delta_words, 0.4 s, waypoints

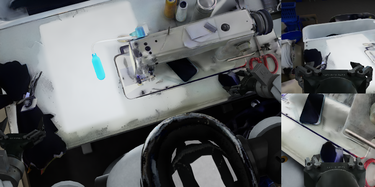R 322 1348 372, -38 86 33, 65 0 76, 67. L -343 1127 200, 0 60 80, 100 -1 1, 102. Camera 1359, 0 97 23, 100 0 0

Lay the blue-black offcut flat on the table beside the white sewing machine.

R left 4 up 11 near 6 cw 1 close 16
